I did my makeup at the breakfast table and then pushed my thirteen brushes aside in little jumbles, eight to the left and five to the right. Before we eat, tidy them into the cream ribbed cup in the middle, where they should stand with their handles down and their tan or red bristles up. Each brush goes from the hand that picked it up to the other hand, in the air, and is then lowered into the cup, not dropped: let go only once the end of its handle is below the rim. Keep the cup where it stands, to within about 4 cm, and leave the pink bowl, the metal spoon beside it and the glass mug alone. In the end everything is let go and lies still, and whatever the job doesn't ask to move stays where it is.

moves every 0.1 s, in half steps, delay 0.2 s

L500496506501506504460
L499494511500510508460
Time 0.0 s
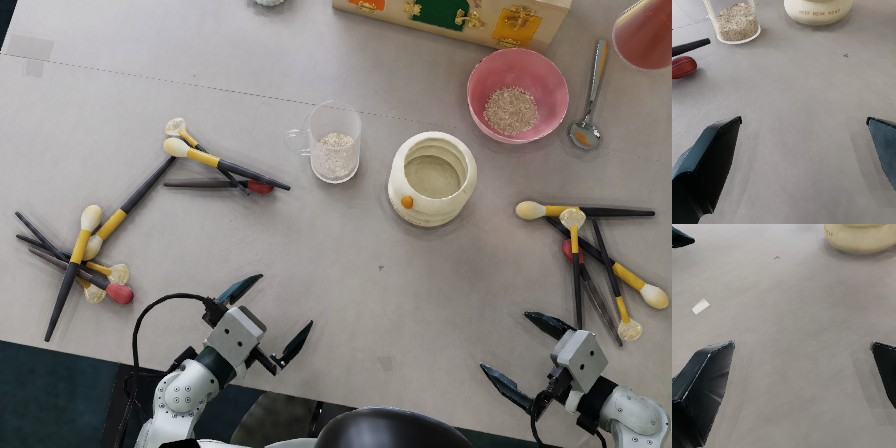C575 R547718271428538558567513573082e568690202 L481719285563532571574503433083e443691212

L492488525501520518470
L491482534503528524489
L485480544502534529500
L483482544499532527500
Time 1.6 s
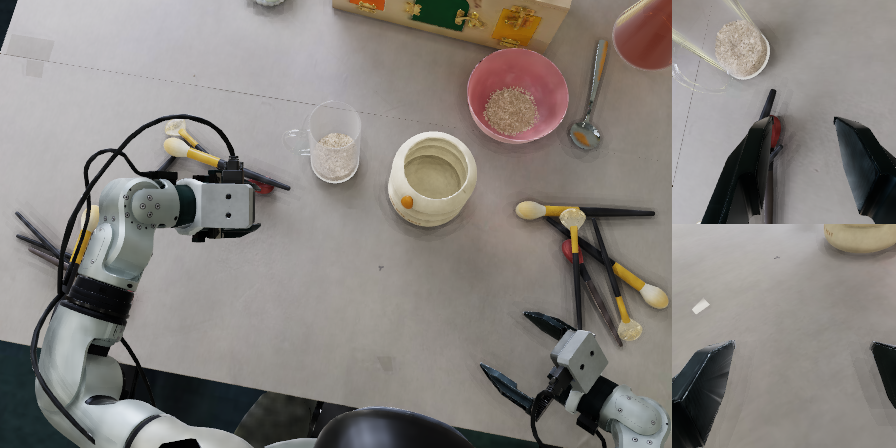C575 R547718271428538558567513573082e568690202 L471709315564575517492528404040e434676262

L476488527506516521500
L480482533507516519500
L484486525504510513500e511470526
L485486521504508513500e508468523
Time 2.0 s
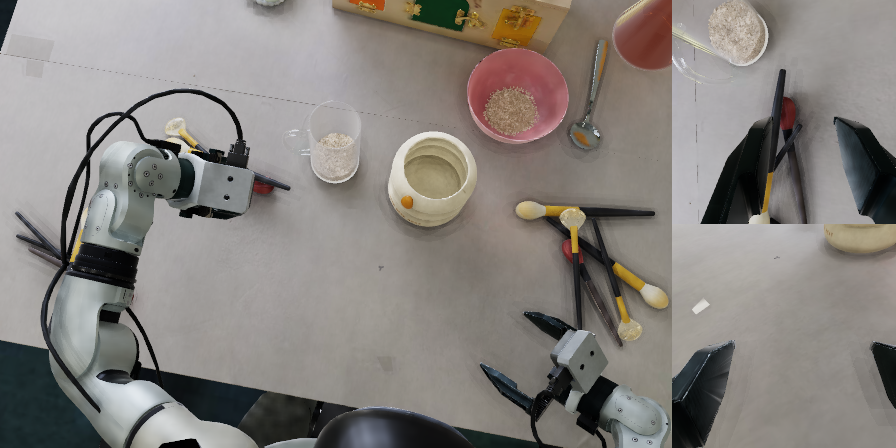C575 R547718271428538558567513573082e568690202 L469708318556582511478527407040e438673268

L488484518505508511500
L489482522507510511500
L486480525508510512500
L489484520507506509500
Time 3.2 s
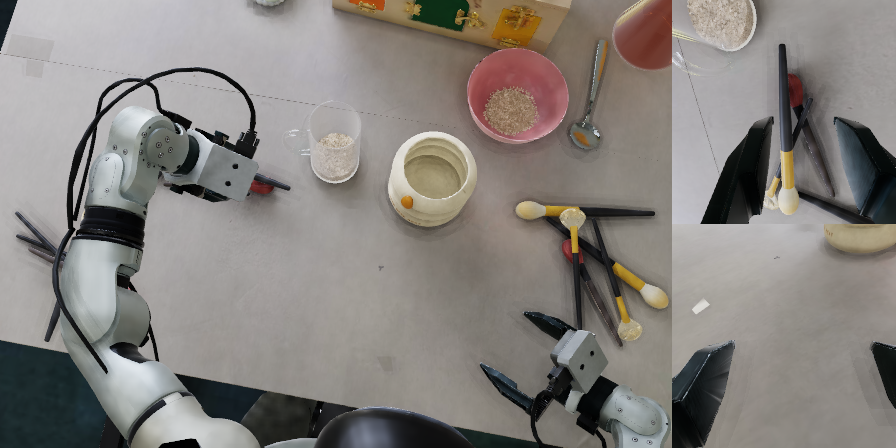C575 R547718271428538558567513573082e568690202 L466707322545589506463525411040e442667274

L502490506
L503494503
hold
hold
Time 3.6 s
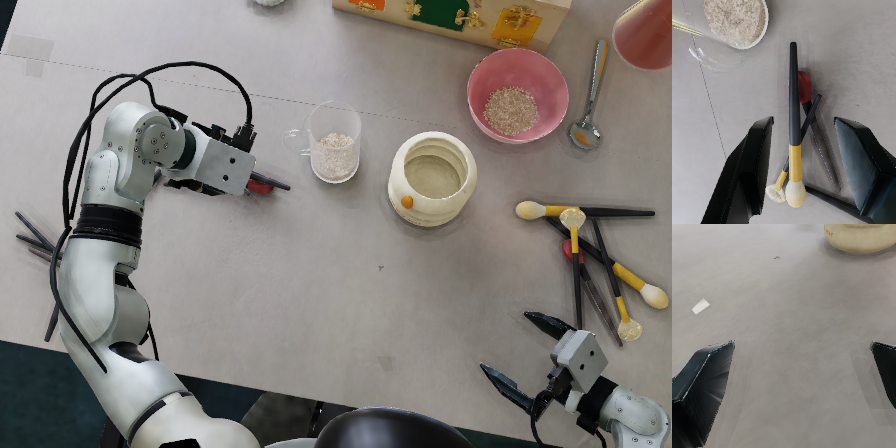C575 R547718271428538558567513573082e568690202 L466705323546588508464527411040e442667274

hold
hold
L495504504501498504486
L492506508502496508486
L490526517504492515492
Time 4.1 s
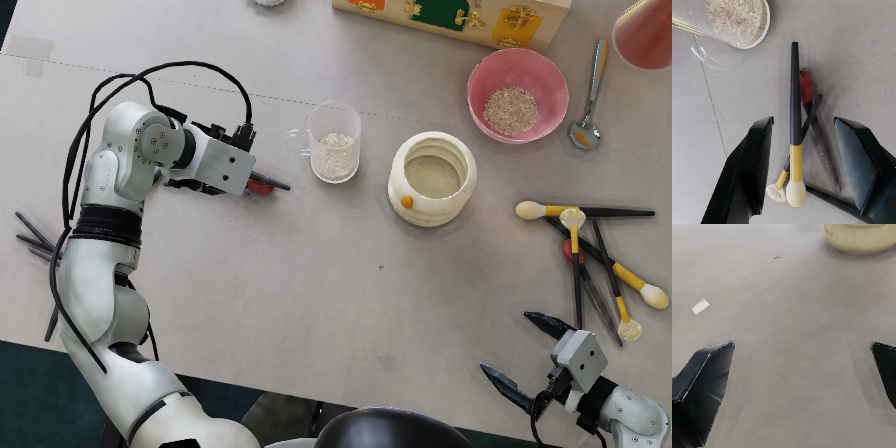C575 R547718271428538558567513573082e568690202 L466705323546588509465527411034e442667274

L490542525505490519500
L499556525504492515500
L502562522503496510500
L506558515502500506500
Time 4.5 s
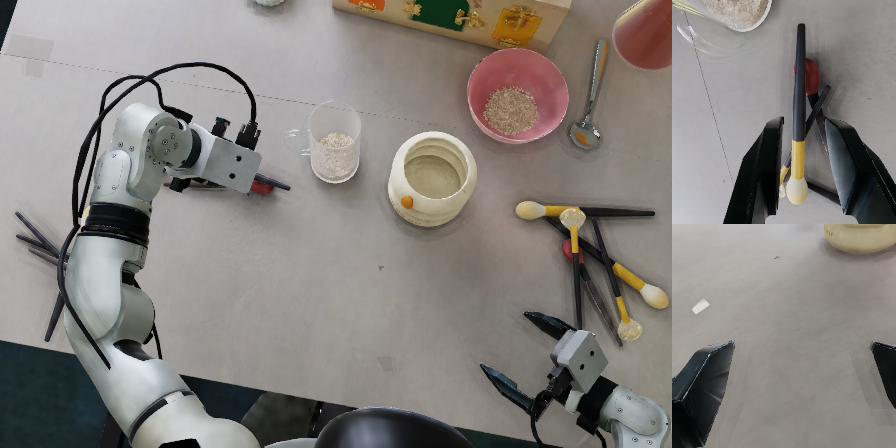C575 R547718271428538558567513573082e568690202 L466711326539591513467527409026e444668276

L503550512
L502534506
L501524504
L501512502
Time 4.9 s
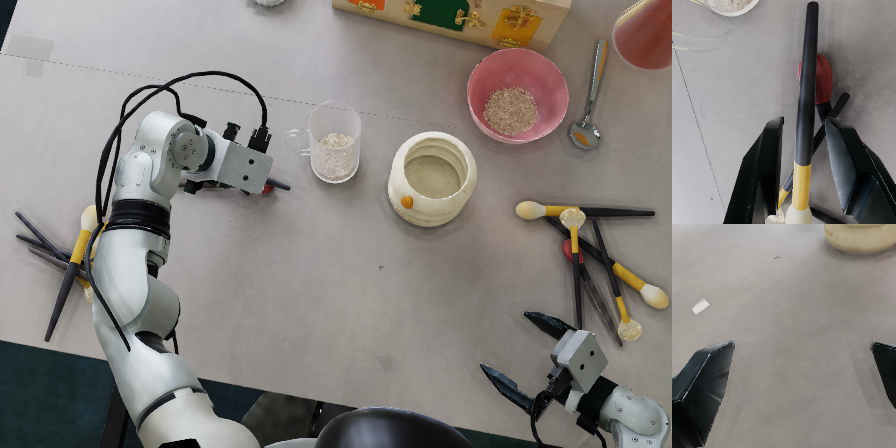C575 R547718271428538558567513573082e568690202 L467720328538592514468527409026e448671278

L502506501
L499502498501502504475
L501504496501504504475
L503504495501504502488
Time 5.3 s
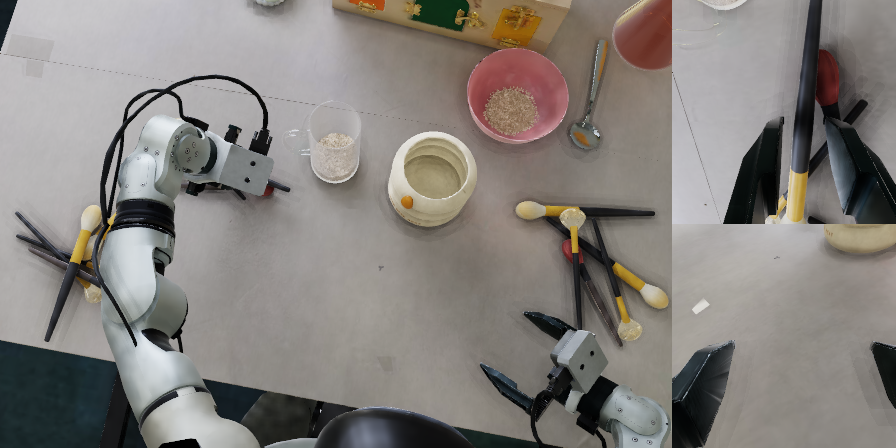C575 R547718271428538558567513573082e568690202 L466722329537592515468527409013e450672278

L499502498501502502489
L498500499499500502489
L499498498499500502489
L499480498
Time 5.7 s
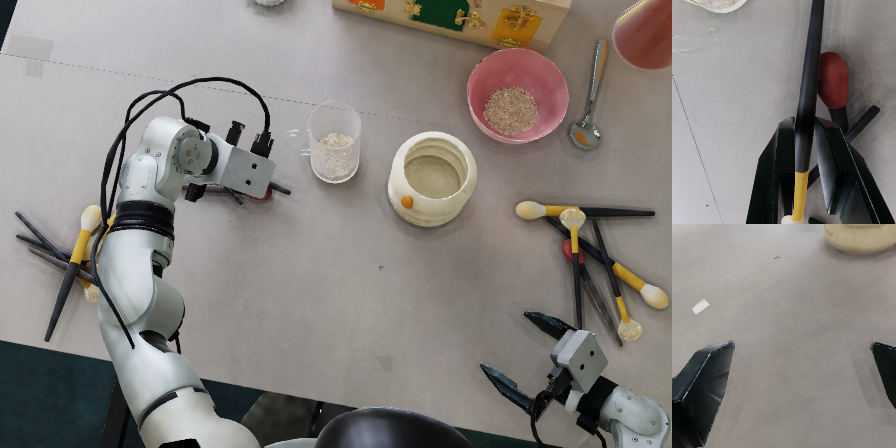C575 R547718271428538558567513573082e568690202 L467722328537592515467528410012e449672278

L502462499
L502444499
L506432500
L508444500
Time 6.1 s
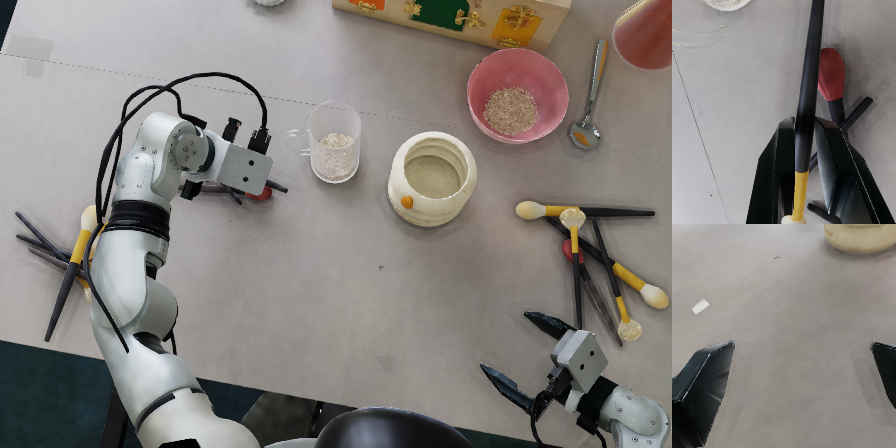C575 R547718271428538558567513573082e568690202 L466717328536592514467526409012e447670277

L506464500
L506484500
L504492501
L502494501
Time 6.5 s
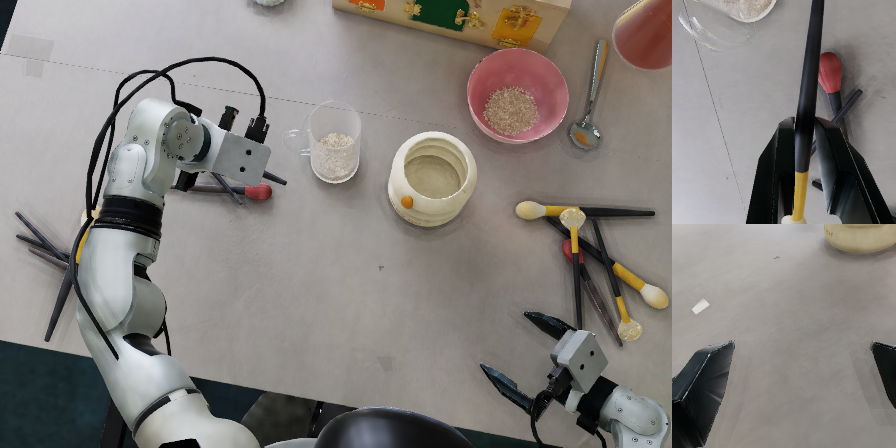C575 R547718271428538558567513573082e568690202 L466710328536592514467526409012e445668277

L502494501
hold
hold
hold
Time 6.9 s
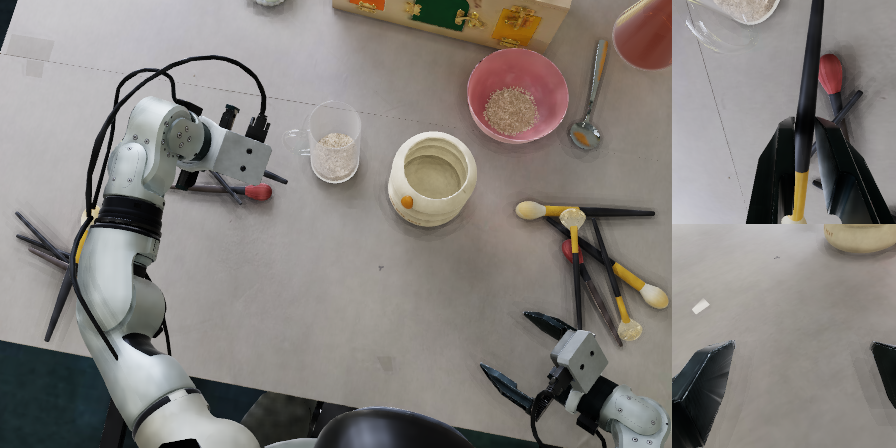C575 R547718271428538558567513573082e568690202 L467709328536592514467527409012e445667277

hold
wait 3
R493490504495500504460 L503500495504506499490
R486480508490500509460 L506500490508512498490
R470458521480500516466 L512500476515524496490
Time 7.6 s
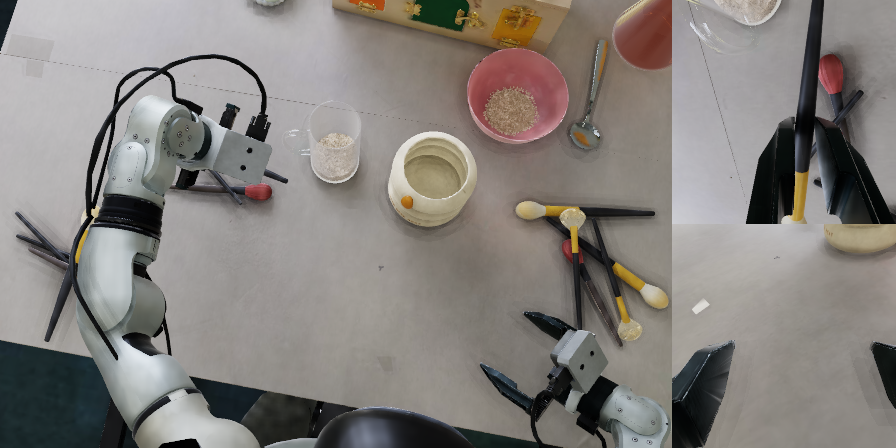C575 R546718271428539558567514573069e569690203 L467709328536592514466527410012e444667276

R460444528469498523485 L521498463521534494490
R470458519476498517495 L521498471515526494490
R465464516470498519500 L530494465517528493490
R461460525466498520500 L531496454519532493490
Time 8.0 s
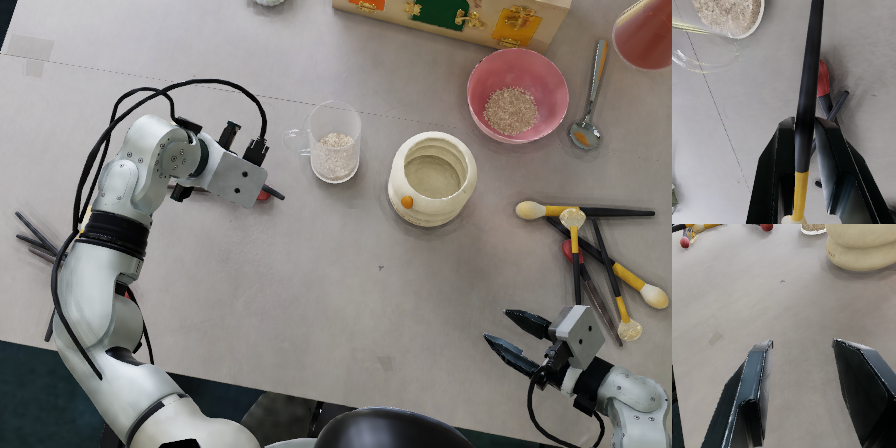C575 R541709276424538553564532570035e572689210 L468709323540590517453536419012e438667270

R452452536460494521500 L536498434521540494490
R453462532454494521500 L551492430522544490490
R468482519464496514500 L540492450514530492490
R472486518466496512500 L540492450513528494490
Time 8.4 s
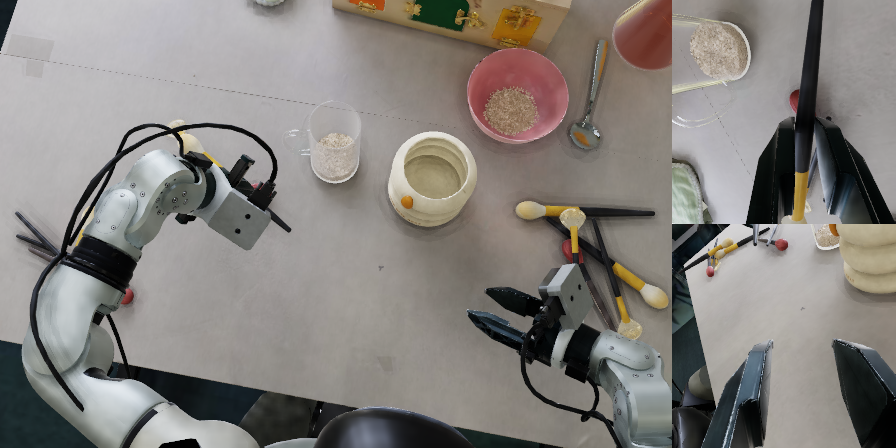C575 R534701282419539544559549564035e573689220 L472709313545587518440545434012e433665265

R468482526467496509500 L540494443515528496490
R467476530470494510500 L532500443514528498490
R470480527467494509500 L540496443513528496490
R471476531467496507500 L546496442513528496490
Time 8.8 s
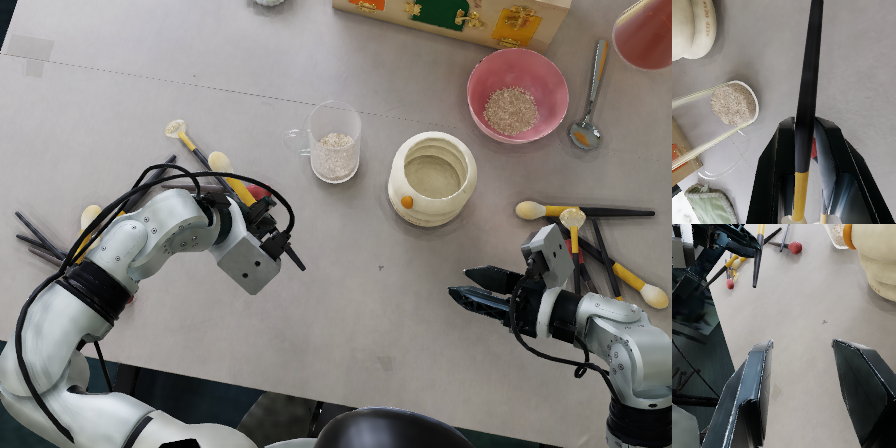C575 R528697288415541533553565554035e571686236 L479708302551584516430552451012e430662261

R470472533469496507500e486458570 L545498438512528497490
R476474527472496506500e492456554 L550496441513528496490
R479474522477496506500 L553494444514528498490
R479472520481498505500 L555496443514526498490
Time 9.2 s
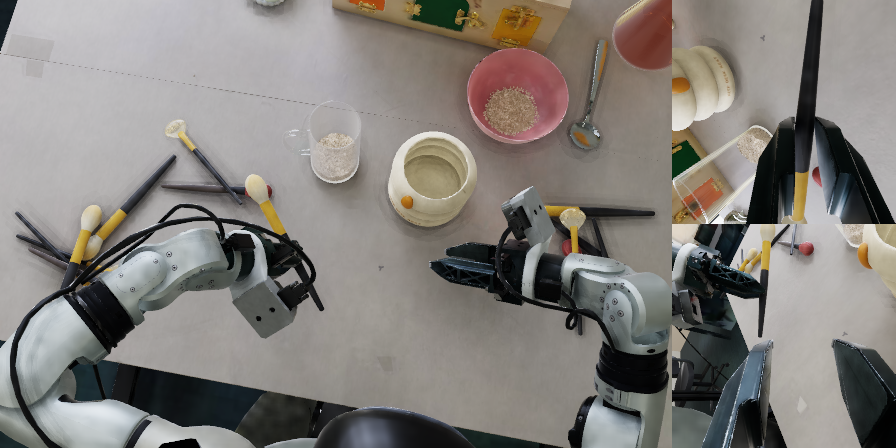C575 R524693293414543526550574544035e568682245 L487707293555582513425556465012e429661259

R485480513488498503500 L560494448514526498490
R491486505 L564492455515526500490
R497490503 L564490462516526500490
R497488505 L559492473515522502490
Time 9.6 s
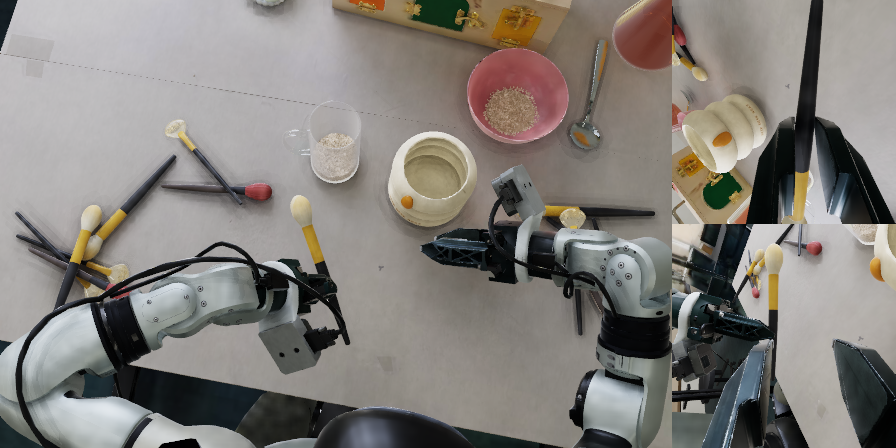C575 R522691295413544521549579537035e568677250 L498704284559580511422560485012e431665262

R497488505e514480498 L552494486515518502490
R497486505e518476497 L546494495513514503490
R496490501 L536498496511512503490
R494496500 L526500497507508502490
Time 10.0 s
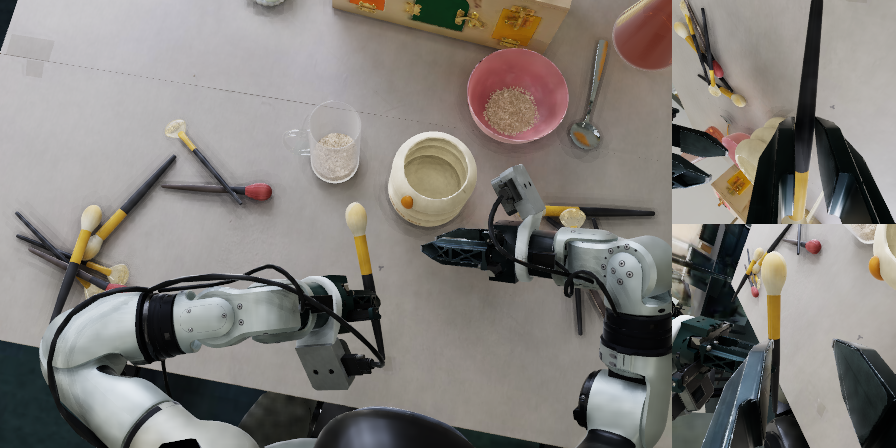C575 R522690296413544521549578538035e568676250 L509701281561578511421561502012e437672268

L519502503507504502490
R503498503 L518502505507504502490
Re515480494 L519500507506504500490
Re517478493 L514500506
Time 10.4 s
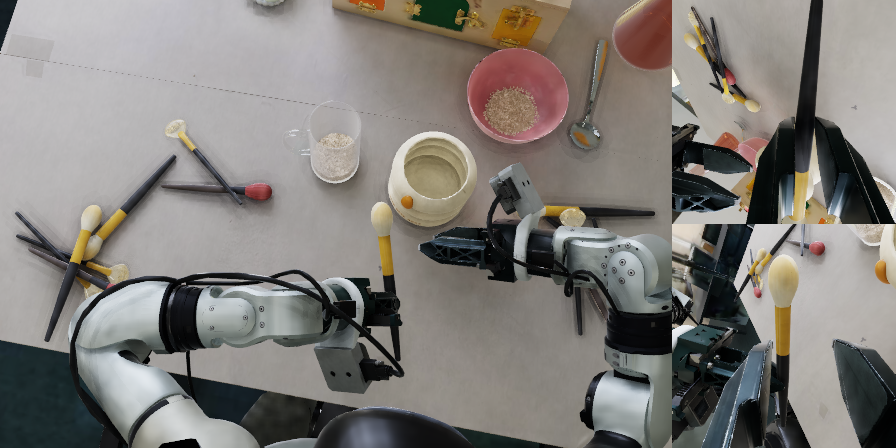C575 R521689296412543521548579538035e570674250 L514700281561578512421560509012e442675272

L514500505504504501490e518516505
R496502499 L516498504504504501490e521516507
L517496508506504500490
R504500501 L510498508
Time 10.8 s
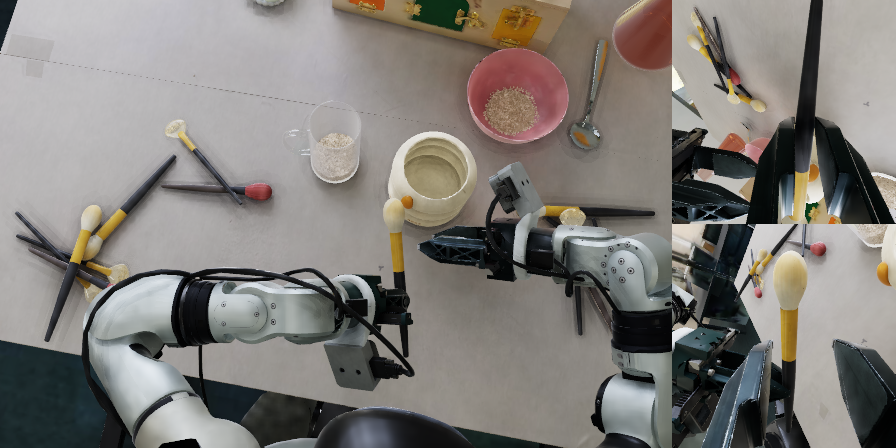C575 R521689296412543520548579539035e571672250 L516699282561578512421560513012e445675274

L505502503
Re507488496 L502504499
Re508490498 L502504499
L502504499
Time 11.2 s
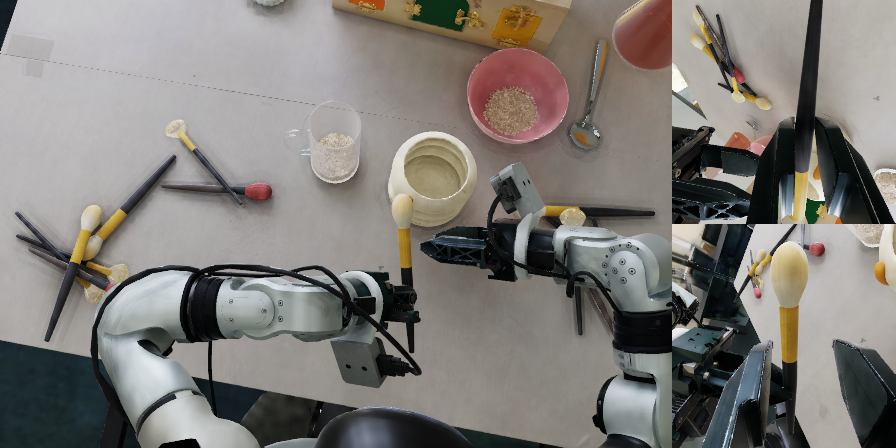C575 R522689296412544521548579538035e572671249 L517698283561578513421559514012e447676275

L502504499
L502504499
hold
hold
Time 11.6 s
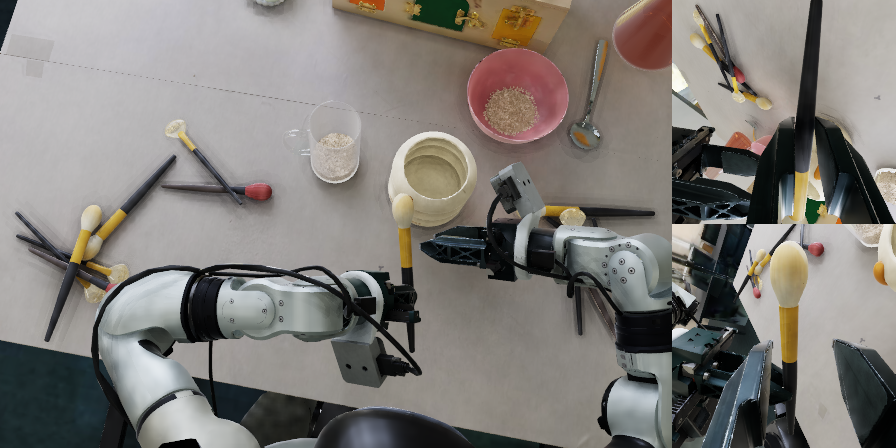C575 R522689296412543521548579538035e572671249 L518699283561578513421559515012e447676275

hold
hold
hold
R498498499502500499500
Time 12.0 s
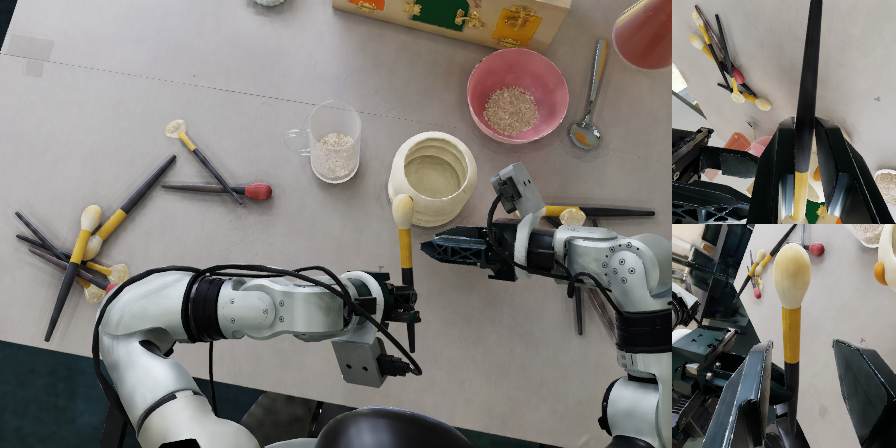C575 R522689296412543521548579538035e572671249 L518699283561578513421559515012e447677275

R494498500504502501500
R480502501510502499500
R468506505513502501500
R462506506511500501500
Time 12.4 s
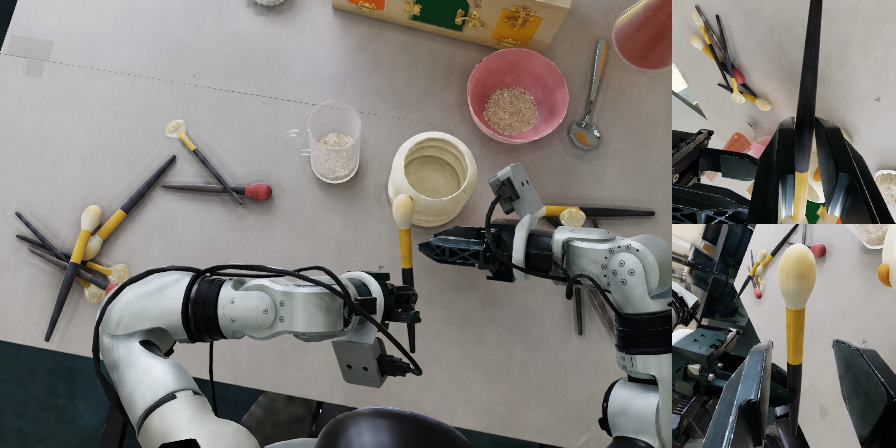C575 R520689296413543522549578540035e572672249 L518699283561578513421559515012e447677275

R467510509506502500500
R477510506
R483510505
R490508503
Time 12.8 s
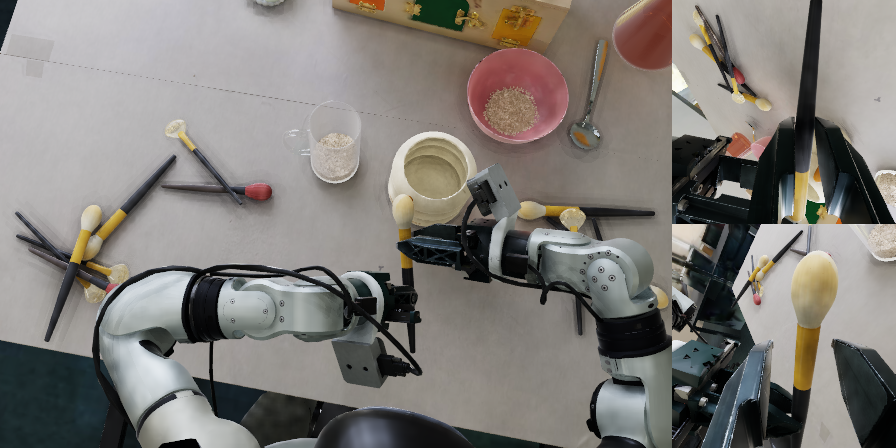C575 R514691297413542525548576544035e570674249 L518699283561578513421559515012e447677275

R494508502
R498508501498500501466
R500508500498500501466
R500506500498500501480
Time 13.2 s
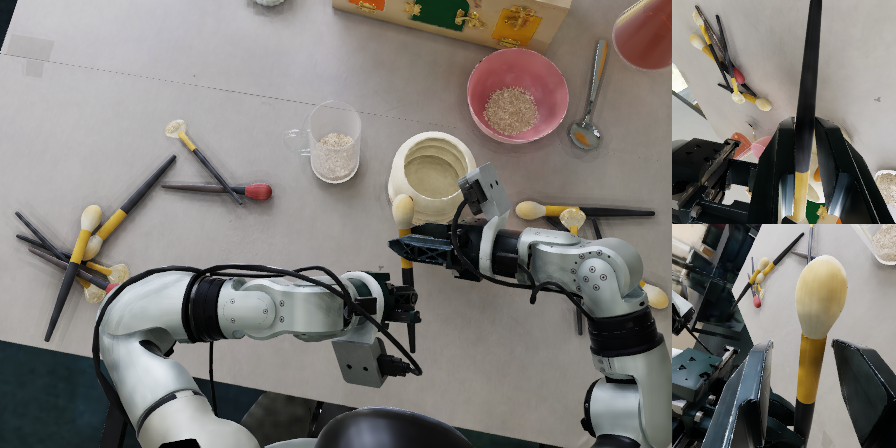C575 R513691297412541525548576544020e569675250 L518699283561578513421559515012e447677275

R497502497498500501488
R497502497498500501488
R497500497498500501488
L500498500500500500528
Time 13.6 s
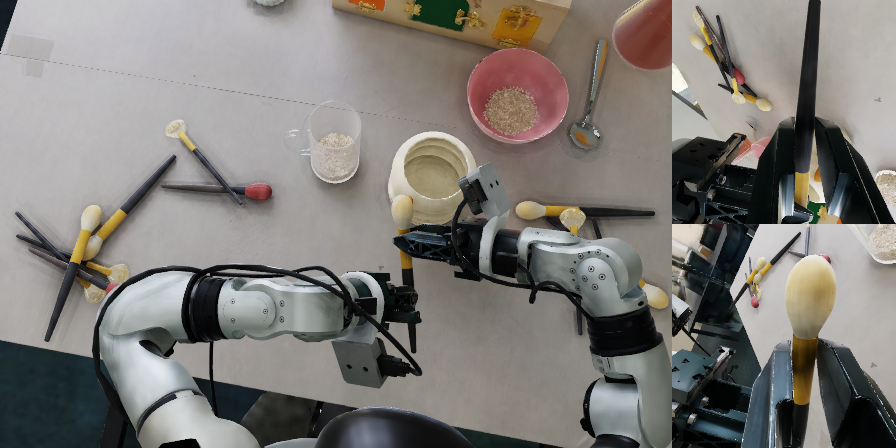C575 R513692297413542525549576543013e569675250 L518699282561578513421559515012e447677275

L500498500499500498528
L498494499499500498521
L493490498500500500505
L486484495
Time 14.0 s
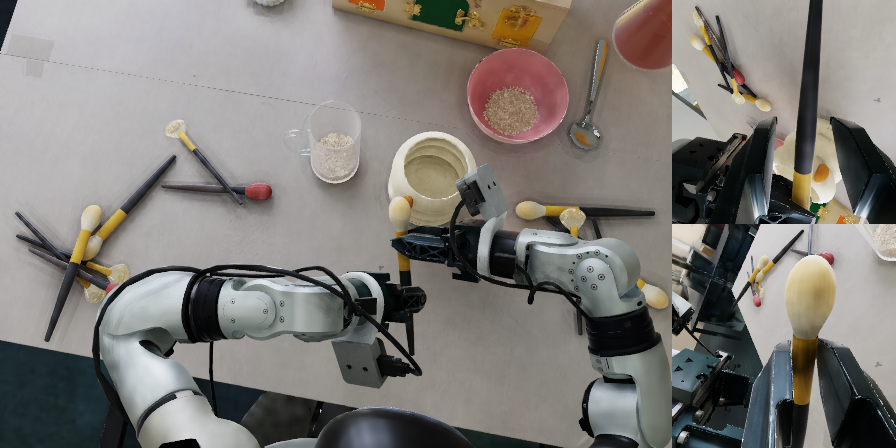C575 R513691297412541524548576543013e569675250 L518699283561578513421560515038e447676275

L481478493
R504500505502502499490 L472470495499498502500
R504498507 L463466500499496504500
R513486525512508497490 L446474515497486511500
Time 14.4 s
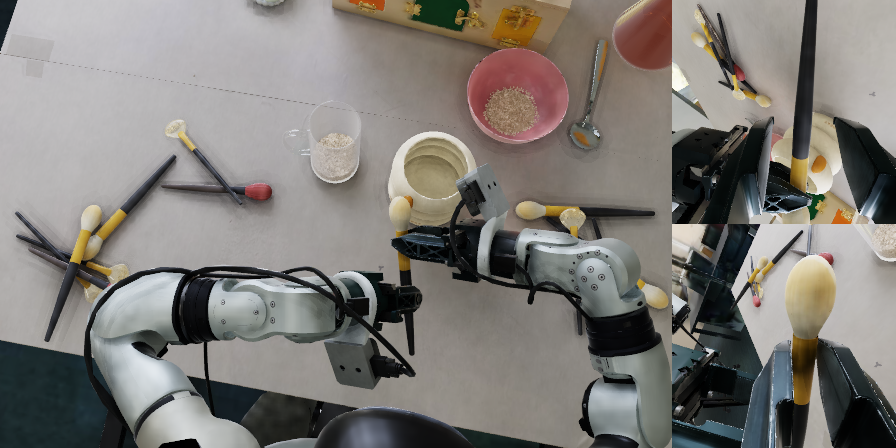C575 R513691297412542525548576543013e569675250 L515696282560579514420559514039e444674274

R522474542519514495490 L437480526496480516500
R522470544521514494490e497496505 L444488524495482514500
R521460546523518494490e495496505 L445498532495478514500
R525452551527522493490 L441504541497472513500
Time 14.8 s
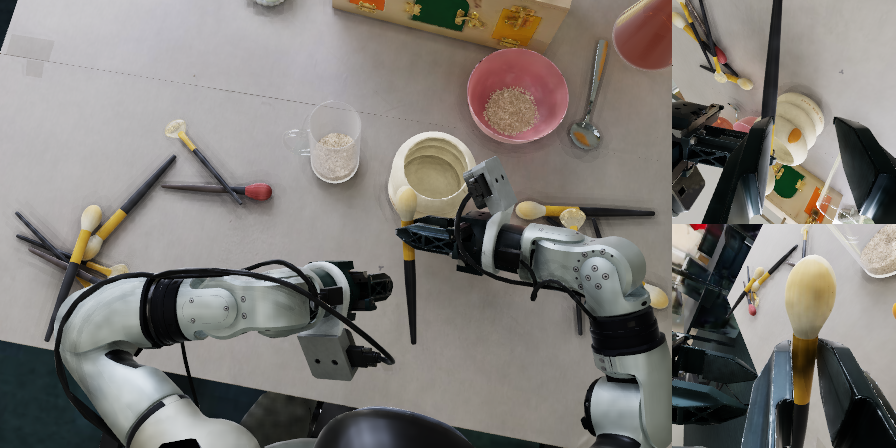C575 R515688301414541532552572546013e569675250 L505691286553583519415552506039e439668271

R521454546525520491490 L443506543497472513500e476464480
R519448547527518493490 L446510546499472513500e481468483
R519446547528520490490 L446514552499470513500
R518452543526520491490 L451516549499472511500
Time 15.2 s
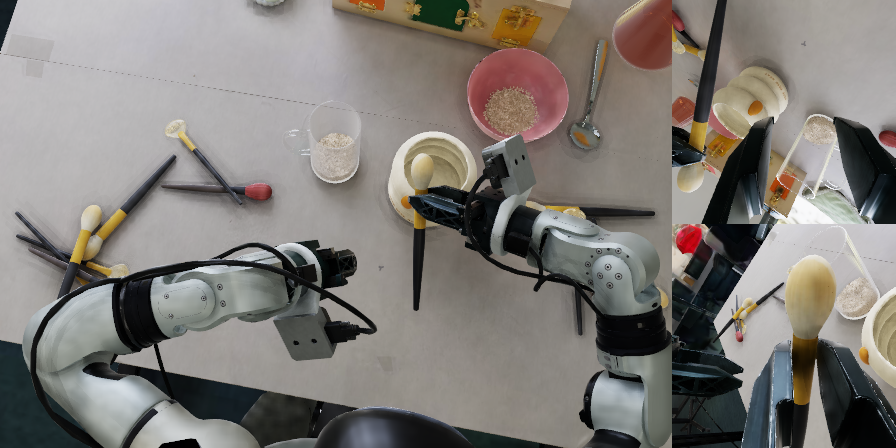C575 R518681309420538546559564549013e569674251 L495692293542587526411545492039e435663268

R516454543528520490490 L448518554501470510500
R517454547530520490490 L446522559501466512500
R516456543528518490490 L449522556503468510500
R519462545528520488490 L448524558503468510500
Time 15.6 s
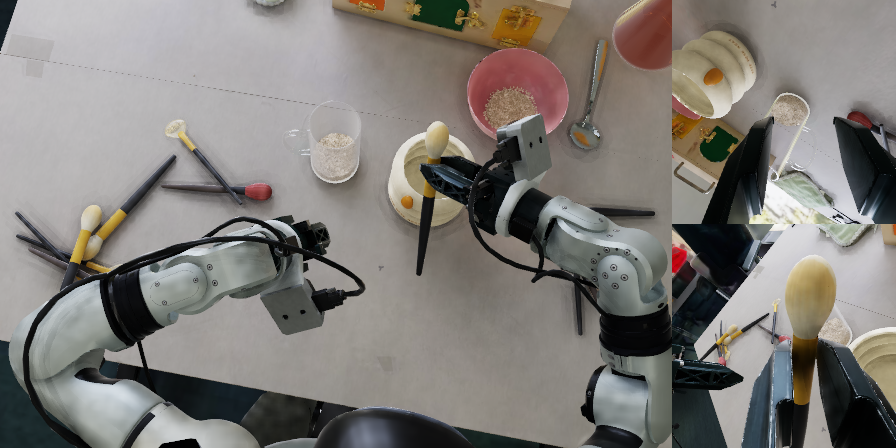C575 R521674316428534561568553551013e569672252 L487695301532589532411540476039e433662267

R520468549528520488490 L446526561503466512500
R519472545528518488490 L449522558503468510500
R519478547527516486490 L447524556505468511500
R522486550529518486490 L444524559505468511500
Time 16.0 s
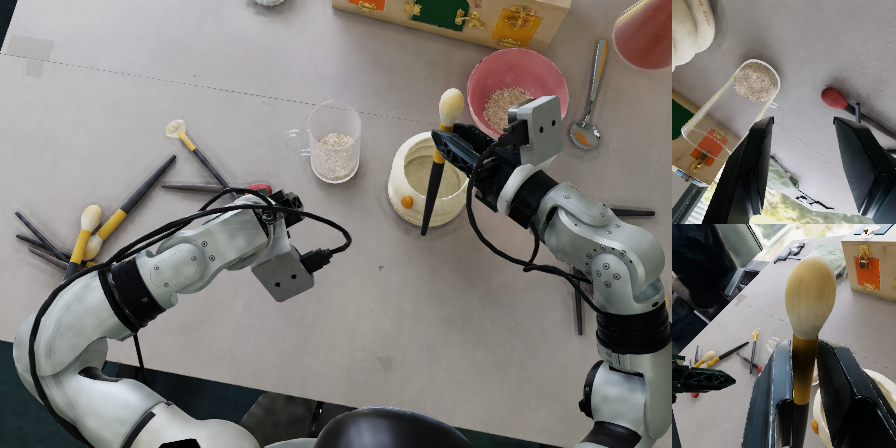C575 R523669323437527573576542550013e568671253 L479701311520591537416535460039e434663267

R521488546527516486490 L449522556505470509500
R518490536522514488490 L445520557505468511500
R514496529516510489490 L446518552505470511500
R508496523514508492490 L447516548505472511500
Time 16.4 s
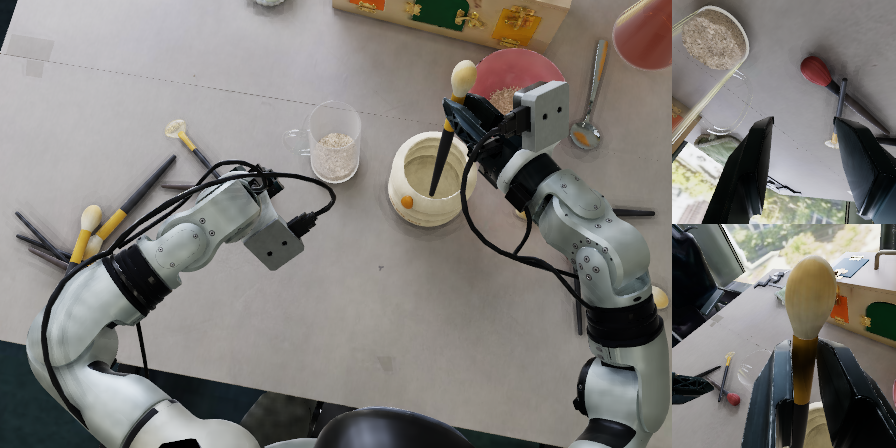C575 R527668330445521581583530548013e567672254 L471706319507591541422531446039e436666269

R507496517511504493490 L460510534505480509500
R503494510507502494490 L466504526503484510500
R502498506503502495490 L468502521503486510500
R499492502 L468500519503488510500
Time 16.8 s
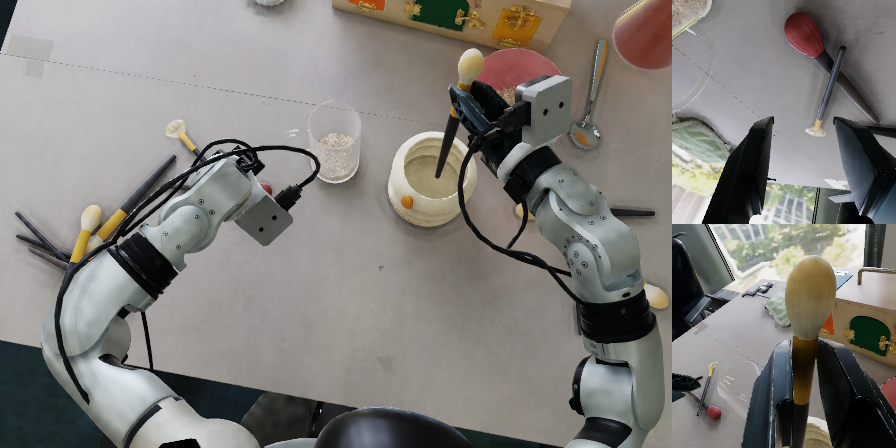C575 R528669333449518584585526546013e566672254 L464709325497591542428527436039e438667271

R499492502 L471500516504490507500e501488504
R499492502 L477496515504492505500e501488504
R499494502 L480498512503492503500
R499496502 L482500509501492504500
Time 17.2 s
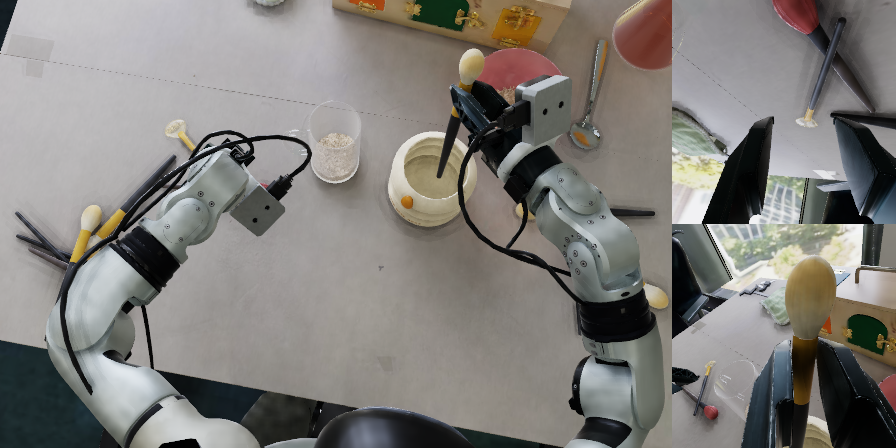C575 R528668333449518584585525546013e566672255 L460710328490590543430524433039e439667272

L486496510501494504500
L488494510503496503500
L486494510503496503500
L489494507
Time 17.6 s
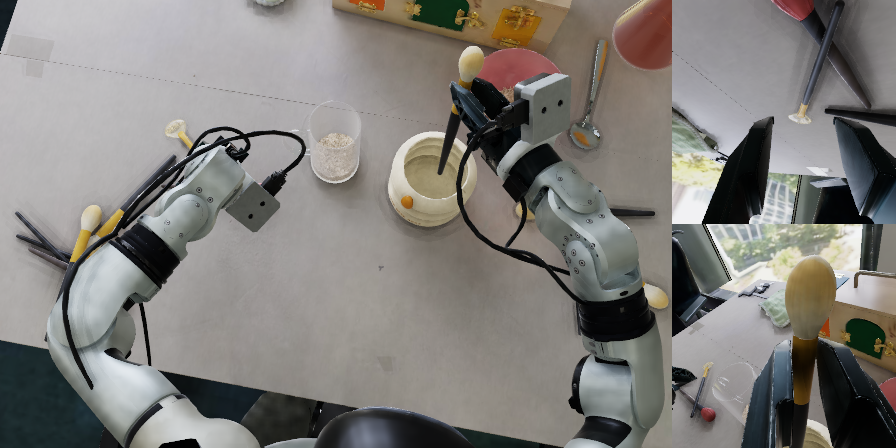C575 R528668334449518584585524546013e566672255 L458711328487590541432522430039e439667272

L491494507
L497492505
L497492505
L497492505
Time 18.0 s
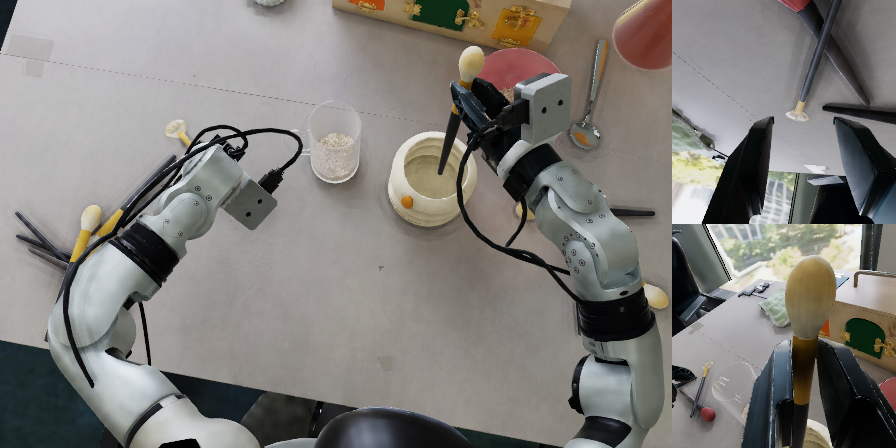C575 R528668334449518584585524546013e566672255 L457711329486590541433522429039e439667272

L497492505
L497492505
L497494505
L499496502
L499496502
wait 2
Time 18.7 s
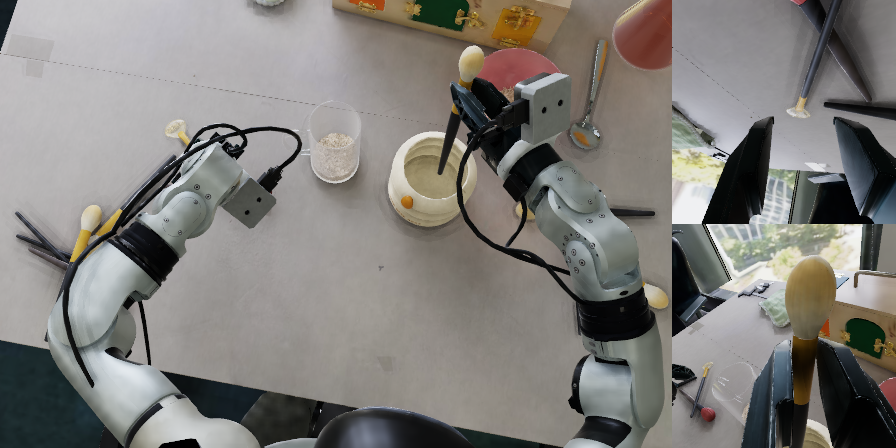C575 R528668334449518584585524546013e566672255 L457711329486590542433522429039e439667272

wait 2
R499508498 L498502499499502504485
R499516496 L497506497500506506485
R498536492 L496526499499512511491
R497554488 L494546502497516513500
R496560487 L491564505497512511500
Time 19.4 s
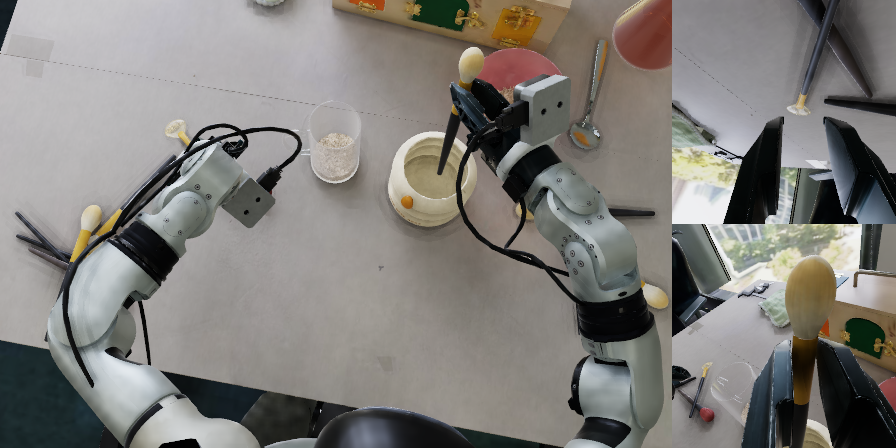C575 R528670333450518584585524546013e566673254 L456711329484589543430521432025e440667272

R497558488 L491570507496508507500
R495558489 L492562508
R497558488 L493552506
R497554488 L492538502
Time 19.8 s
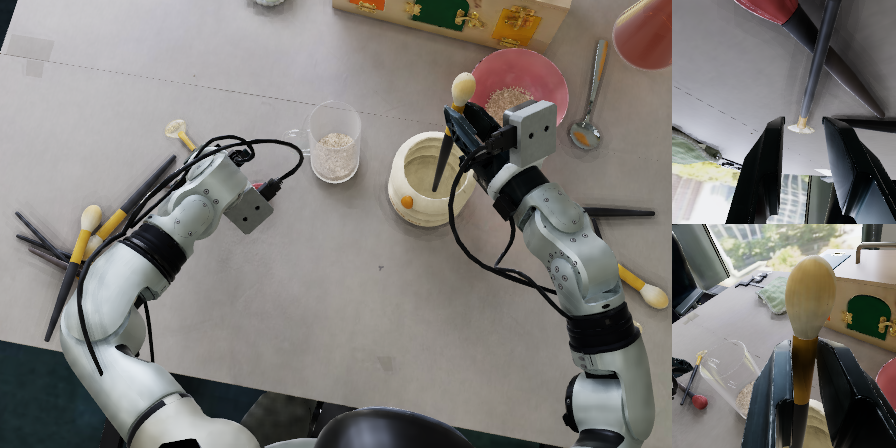C575 R528681331449518584585524546013e566679251 L456721331483588543426517435025e442671273

R499552488 L496528499
R497542490 L497518497
R498534492 L501514496
R499522496500500500514 L500512494498500501476
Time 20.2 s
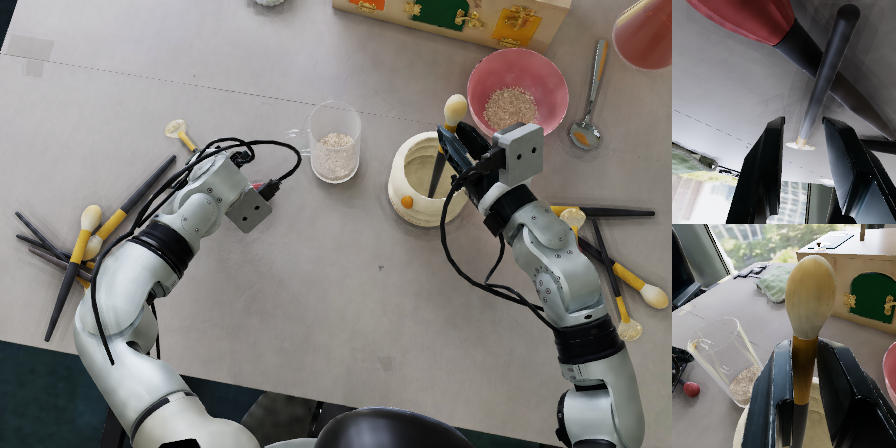C575 R527689330449518584585524546013e565683248 L455725332482588543426517435025e444673274

R501516496500500500512 L500514494498502501476
R501510498498500501509 L500512494498502501489
R501510496 L500512494498502501494
R501510496 L500510492496500501494
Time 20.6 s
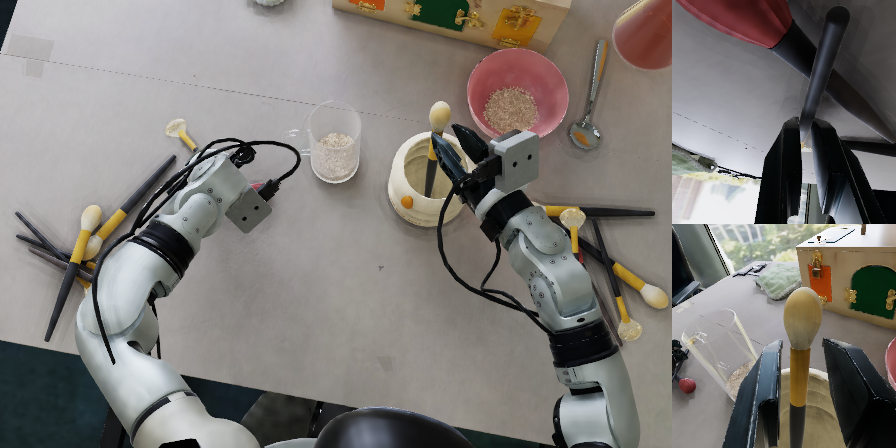C575 R527691329449516585585523547023e564684247 L455725333482588544426517435007e444673274

R499510496 L500508492496500501494
R499508496 L500490492
R499504498 L502472493
L505474495
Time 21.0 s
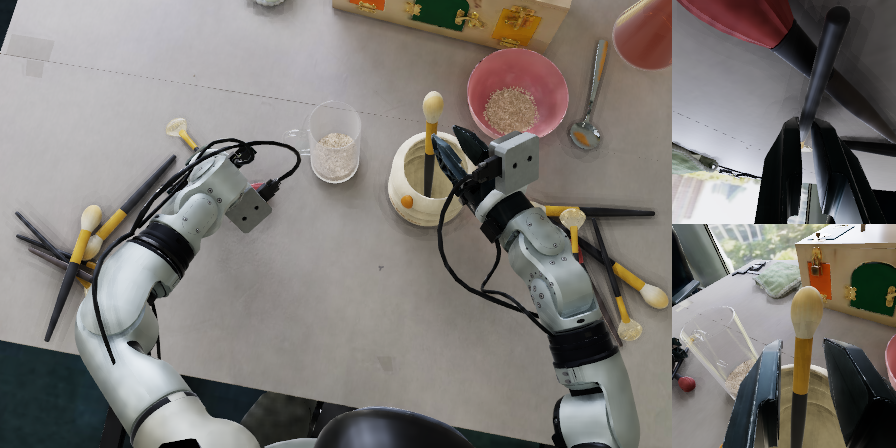C575 R527692329449517585585523546023e564684247 L454725332482588544426516435007e443672274

L508472500
L506472498
L504470499
L506474500
